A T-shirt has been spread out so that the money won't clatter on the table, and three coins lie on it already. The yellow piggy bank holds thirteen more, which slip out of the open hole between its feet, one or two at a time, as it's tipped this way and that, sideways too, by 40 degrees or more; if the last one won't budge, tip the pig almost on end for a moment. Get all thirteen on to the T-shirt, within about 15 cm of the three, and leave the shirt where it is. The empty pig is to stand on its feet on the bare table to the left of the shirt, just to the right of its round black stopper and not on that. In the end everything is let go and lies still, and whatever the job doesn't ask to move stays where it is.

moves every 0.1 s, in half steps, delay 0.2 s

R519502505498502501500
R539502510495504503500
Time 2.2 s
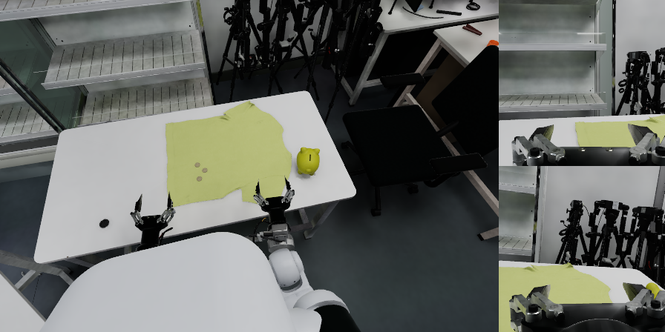C559 R517692355493512599599487508088e556699197 L421690340491505599600499509089e416705177

R556500516493504502500e552496523
R561498519493504502500e569494530
R563498520495506503500
R563502520495506505500
R563508520493506502500e548490522
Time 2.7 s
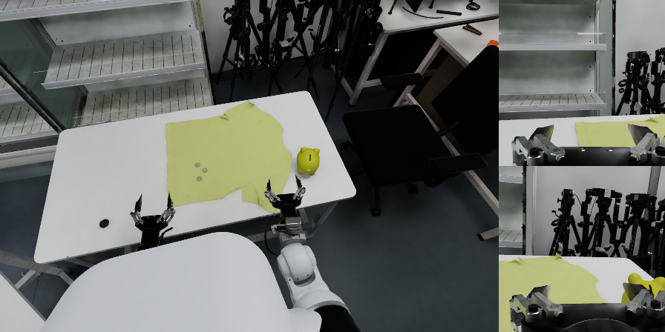C559 R530694358496518598599491506088e564698201 L421690340491505599600499509089e416705177

R565510520493506502500e560486525
R561514519493504502500
R563520520491506502500
R561526521491506502500
R556526524493506504500e535492523
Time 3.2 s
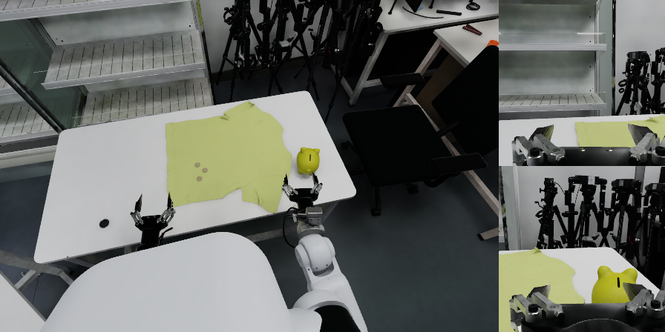C559 R547697364500526597600496501088e572697205 L421690340491505599600499509089e416705177

R535520515495504503500e539486518
R528520513496504499500
R528528513495504503500
R530528514495504503500
R518516509e528486511
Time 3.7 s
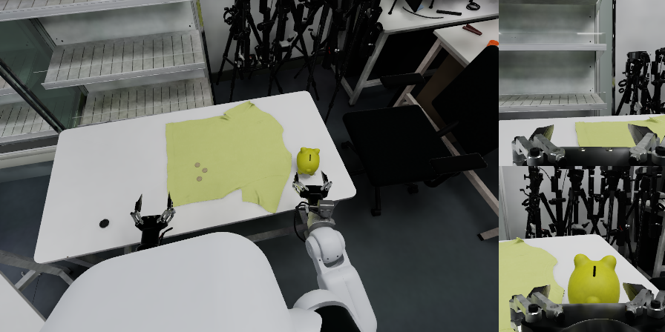C559 R555704367502530595600499498088e577696209 L421690340491505599600499509089e416705177

R510514509e534484513
R507520506496500499500
R505524503
R505516505498502501500
R505516505e520492511
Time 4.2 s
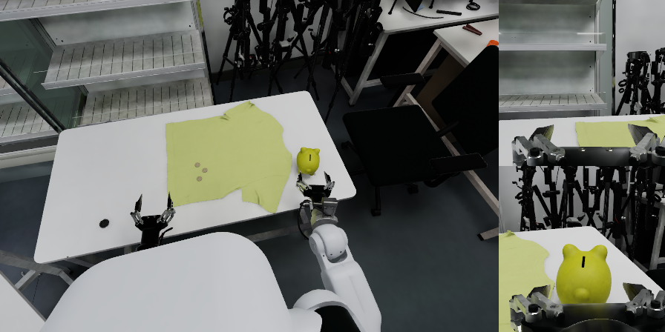C559 R557707369503532595600499497088e580694211 L421690340491505599600499509089e416705177

R505516505498502501500e524488512
R505518503
R503512503
R503506503
Re509496506
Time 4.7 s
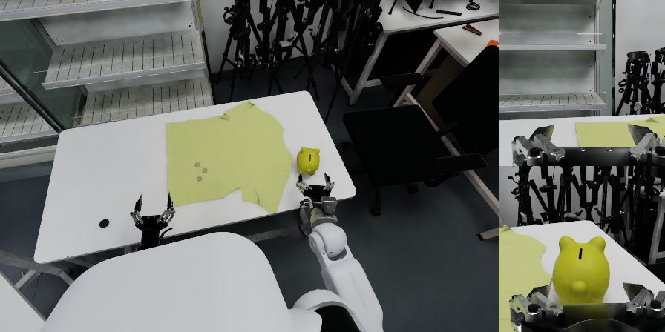C559 R558711370504534594600500496088e583693213 L421690340491505599600499509089e416705177

Re509496506
hold
hold
hold
hold
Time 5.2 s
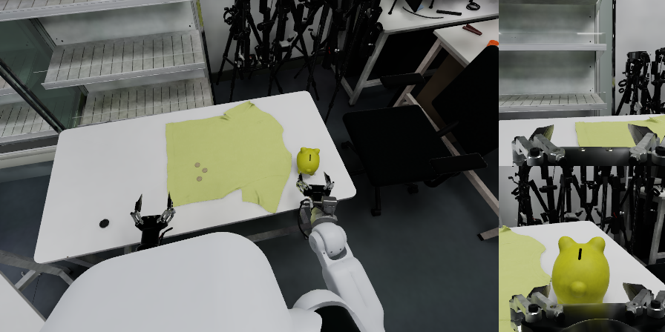C559 R558710371503533594600500496088e583693214 L421690340491505599600499509089e416705177

hold
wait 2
R495508521
R492518541498502501500
R495520554
R496518559e511512563
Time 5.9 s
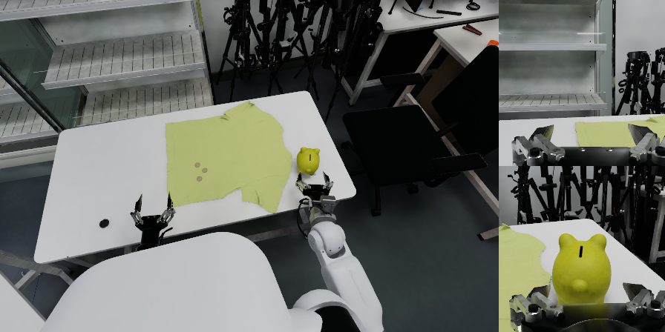C559 R557713375504535594600500496088e584695219 L421690340491505599600499509089e416705177

R500516548e518502552
R503512538
R501506521500500500460
R500502508500500500460
R498500501500498500460
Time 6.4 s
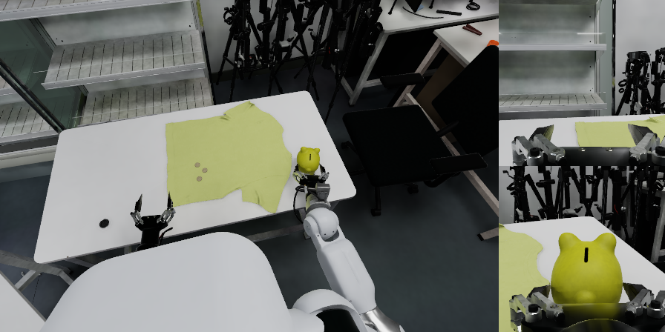C559 R558716384504535594600500495088e585697228 L421690340491505599600499509089e416705177

hold
hold
R500488500
R500476500
R500450502
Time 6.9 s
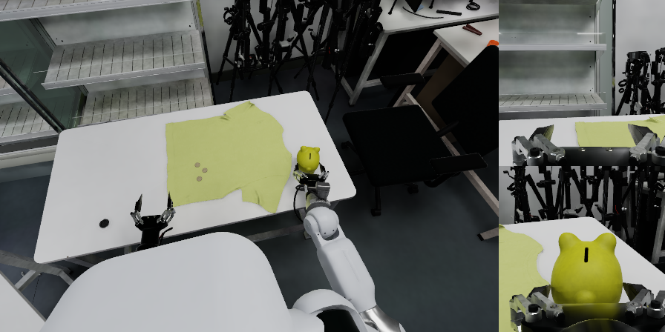C559 R557716384504535594600501496088e586697229 L421690340491505599600499509089e416705177

R499424504e528480519
R499436506e527482517
R497466503
R498490501
R500492502
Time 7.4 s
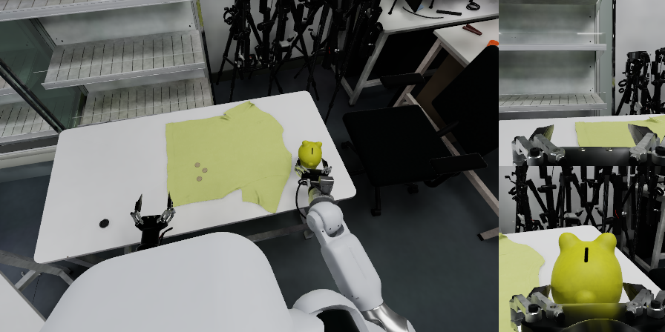C559 R557708384504536593600500496088e589694231 L421690340491505599600499509089e416705177

R500492502
R498490501
R498492501
R500494502
R502496500
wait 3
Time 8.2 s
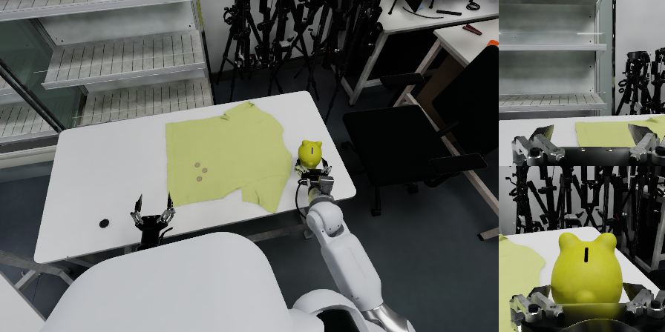C559 R557707384504535594600500496088e589694231 L421690340491505599600499509089e415705177

hold
R472496497502492500490 L501506504496508501500
R446492495502484500490 L500514506489514503500
R428494490502480500490 L494512507488516507500
R426494490502478500490e533470515 L496508507490518506500
R428496490500480502490e539466518 L496508509490516506500
R432496491500480500490 L494510509488516505500
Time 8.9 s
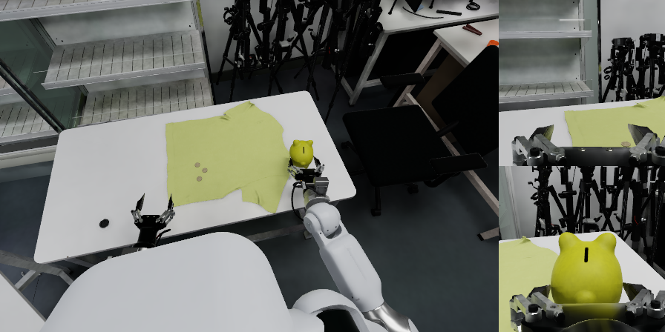C559 R545704383491533594600501509088e591692232 L422694341503513599600501497089e408703179

R426496490502478500490 L496512509488516505500e435484523
R430494491504480501490 L491512510490514506500e435482523
R430496491501480502490 L496514509488516505500
R426496492501478502490e514486526 L496516509488518505500
R432496493502480500490e516486529 L493512511490516506500
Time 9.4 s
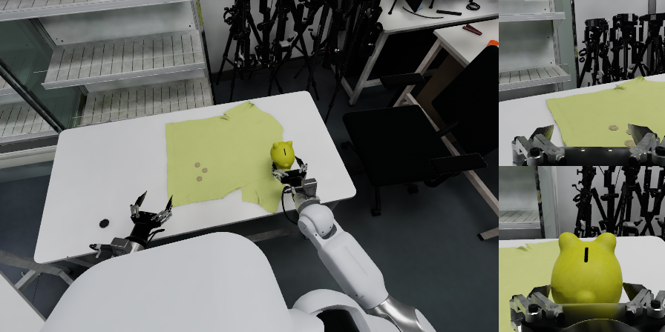C559 R525703381472531591596502529088e597688237 L423698343519526595598504480089e392699185

R432500491502480500490 L491516510488516505500e430468532
R430502493502478500490 L496514509488516505500e423460534
R434502494502480500490 L496516509488516507500
R435504494502482500490 L500516508488518505500
R430504493501480502490 L496516509488518505500
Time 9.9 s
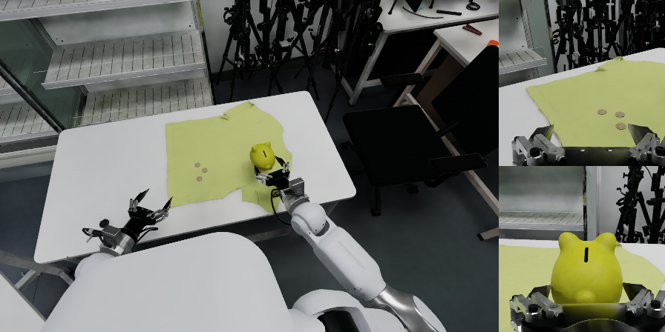C559 R509702379457529586590502544088e598686244 L423701345530535589594505466089e378692192

R434504494501480502490 L494516509488516505500e434448539
R435506494502480500490 L495516511488516505500e432440543
R432508493502480500490 L493520511486516507500
R435506494502480500490 L498518510486516505500
R434508494501480502490 L498514510488516505500e458454543
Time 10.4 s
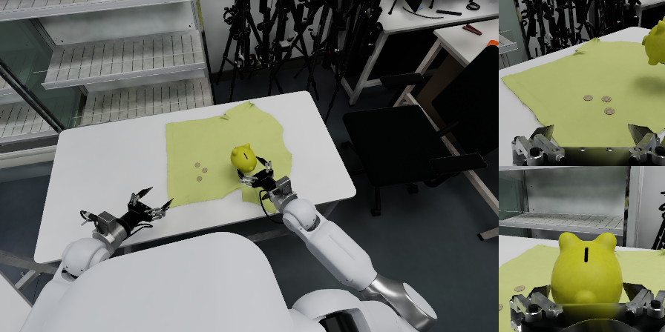C559 R489703376440526576579502562088e595689252 L423706347543547577586503449089e365681202

R432510493501480502490 L496516509488516505500e456446545
R434510494500482500490 L492518508488516505500
R435510494502482500490 L494514509491512504500
R432510493502480500490 L494510509493510504500
R434514494500480500490 L497508505493510502500e479466528
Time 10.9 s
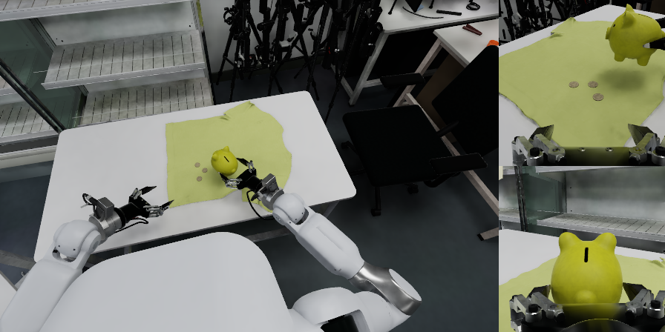C559 R473704374428524565568501574088e591692260 L423709348551555566579501439089e358674211

R437510497501482502490 L497506505e477462517
R441512496501482502490e466518529 L493504502
R464512497500490500490
R491506504485502509490
R500504502473508516490 Le487474503
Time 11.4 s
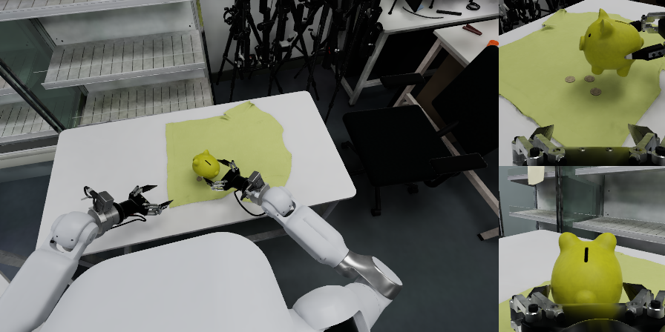C559 R458706372418522553555503583088e583696266 L423710349553557562576500435089e354669215

R501504502466510522490 Le484468504
R500504500460510527490 L496504499
R501502502458512529490
R503504503456514528490
R502504500456514528490e481516485 Le487472503
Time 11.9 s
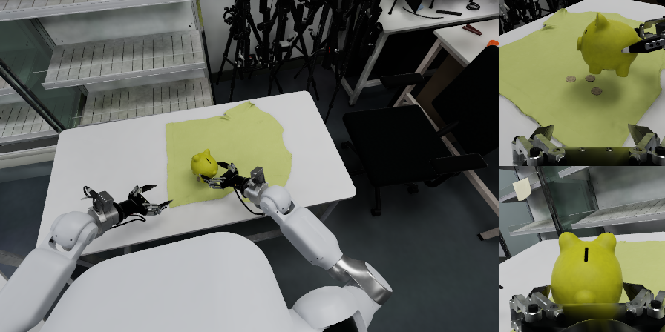C559 R458706372418522553558538572088e578700264 L423711349553558562576500435089e353666216

R500502498455512530490e490508491 Le486468505
R487500503473504500490 L496502499
R472500512489498470490
R475480508535480457490e540446588
R485484500574464451490e586408585
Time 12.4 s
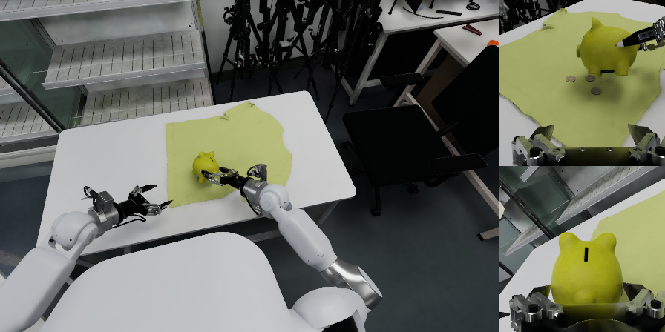C559 R457708374422534553562560551088e576700266 L423711349553558562576500435089e352663216

R503510497583462440490 Le489474503
R494508492581460442490 Le488472505
R495502495560470457490
R500502500543480469490
R499506498538480472490
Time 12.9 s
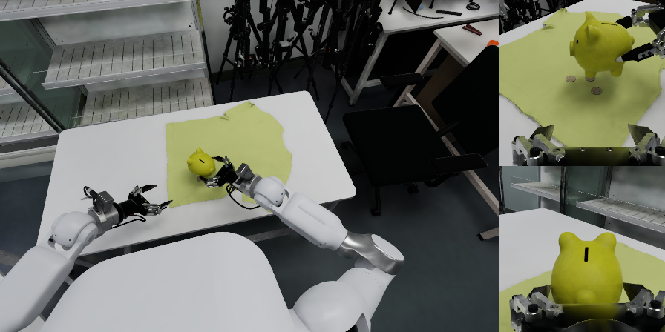C559 R455705374422535552549481585088e588684282 L423711349553558562576500435089e351660217

R500502500540480473490
R501502502542482473490
R502506500540482471490 Le493478504
R495506511524492496490 Le493478504
R490504524508502518490
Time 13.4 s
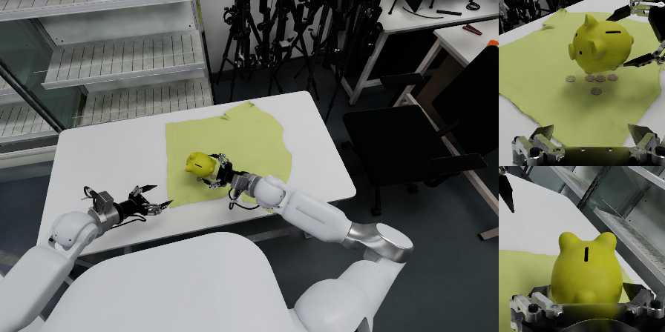C559 R454706373422535551523440577088e590678286 L423710349553557562576499435089e350659217

R494516525501506521490
R500512518501504513490
R503508511462514530490
R504504507423522551490
R501506502414524557490 Le495482503
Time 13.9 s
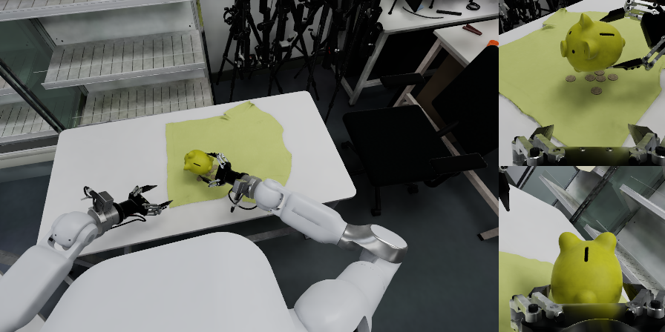C559 R452706377418522553538452579088e588683284 L423711349553558562576500435089e350657217

R503506503414526557490 Le495482503
R503504503434520543490e467552459
R502502500453514530490e471542466
R502500500458512529490
R500502500458512529490
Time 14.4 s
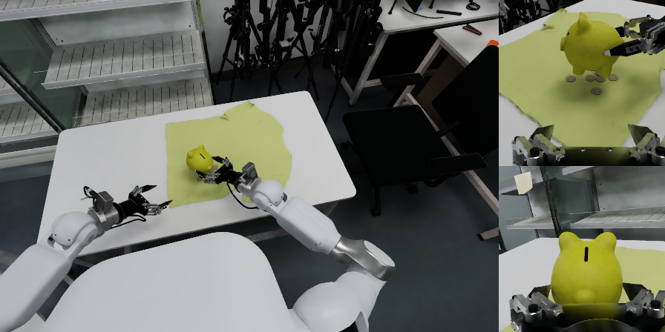C559 R452706377419523554558529576088e581693276 L423711349553558562576500435089e349655218

R502504500456512528490
R502502500455512530490
R497502505478506515490 Le495484503
R490504506 Le495484503
R489504510503498497490e504488524
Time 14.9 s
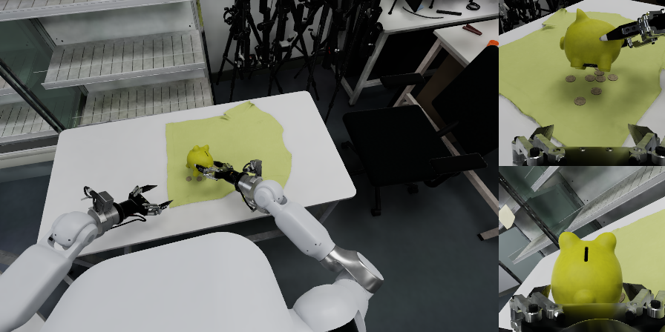C559 R452706378419522554553565554088e576699272 L423711349553557562576499435089e349655218

R485504509505498497490e506484526
R489504510505498495490
R490506506
R495504503537488474490
R498504500575478449490
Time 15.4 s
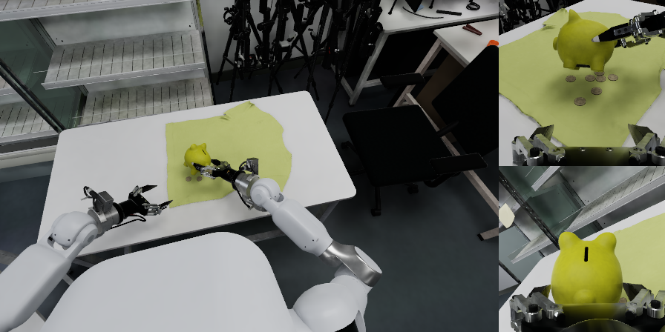C559 R450706380419522554556556561088e577695278 L423711349553558562576500435089e348653218

R500504498585476441490
R497502497584476443490 Le497486503
R495502495565480456490 Le497486503
R497504495545484468490
R500504498540488471490
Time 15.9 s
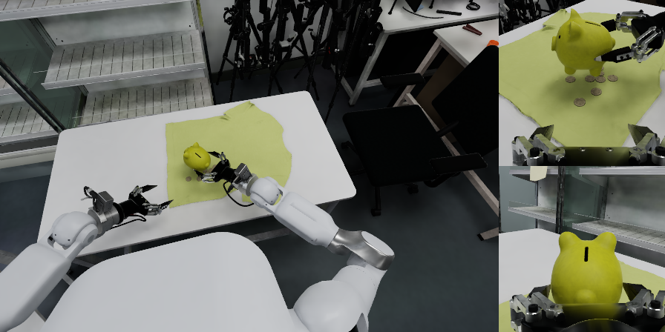C559 R449706380419522554551481584088e583687285 L423711349553558562576500435089e348652219

R501504502540488471490
R500502502542488471490
R501502502542488471490e505486512
R503506503523494483490e501496502
R503506503505500495490
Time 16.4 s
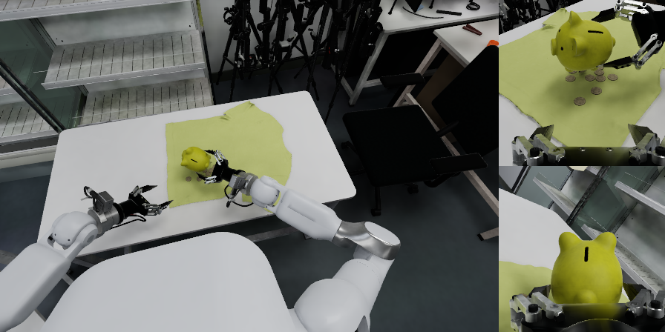C559 R449706379418522553530438572088e586682289 L423711349553558562576500435089e348652219

R503504503
R503504503
R501504502
R501504502
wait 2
R494502517485502492490
R487500534471504483490
R489480528447516515490
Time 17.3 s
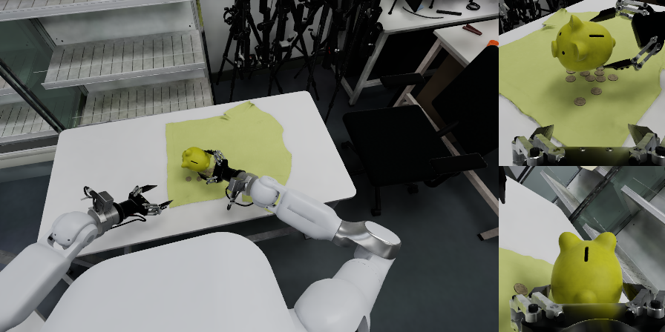C559 R449709380420529553527438574088e584683289 L423711349553558562576500435089e348651219

R495480513426532548490
R502504500418538554490
R502502500418538556490
R502496500437530544490
R500496500455520530490
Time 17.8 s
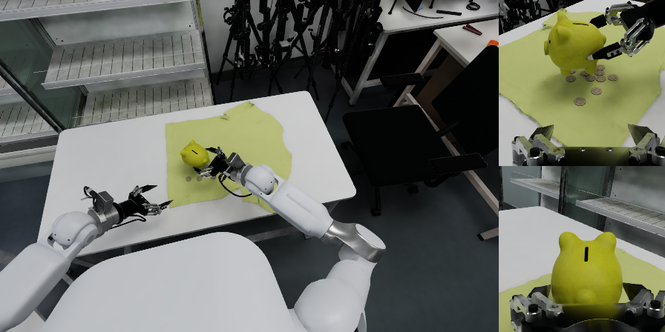C559 R448707384422535552559514580087e575691287 L423711349553558562576500435089e348651219

R500494500460518527490e486516488
R500492502460518529490e492510492
R502496500460518527490
R500496500460520529490
R491498510491508527490e502502492
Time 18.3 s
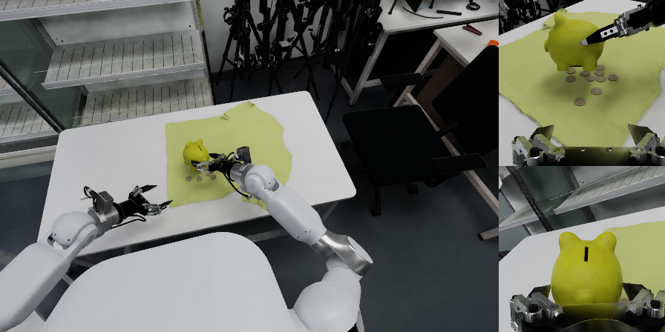C559 R448706384422535552562553557087e570698282 L423711349553558562576500435089e348651219

R482498524523496522490e523486508
R496516517554484483490
R499512504578478452490
R498494500586474443490
R495496497584474443490
